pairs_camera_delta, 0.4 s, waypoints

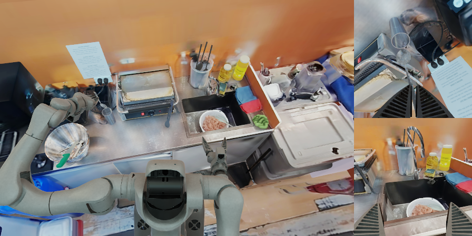R 217 124 1201, 1 -63 77, 100 3 0, 119. L -455 -110 1140, 7 -24 97, -87 -49 -6, 8. Camera 1450, 2 -51 -86

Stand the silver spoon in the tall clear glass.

L: position x=+1 y=-8 z=+4 rotation rx=+0.0 ry=-1.1 rz=+1.9 grip=-8
